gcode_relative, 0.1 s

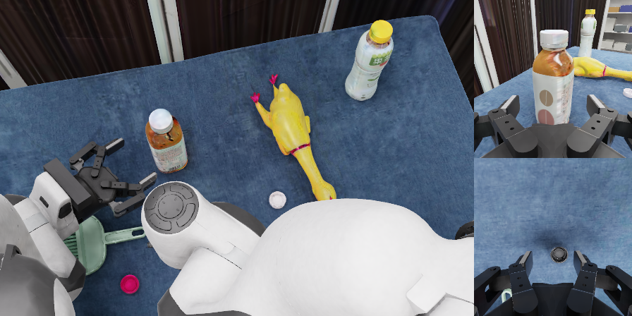R 367 50 57, 0 -1 -100, -100 -3 0, 53. L 556 125 103, 55 -79 -26, -82 -57 1, 85. Camera 153 3 1038, 37 -6 -93, -15 -99 0

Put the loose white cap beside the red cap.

T1 G91 G1 X8.1 Y-12.0 Z2.4 A0.1 B0.1 C0.0 S53.2
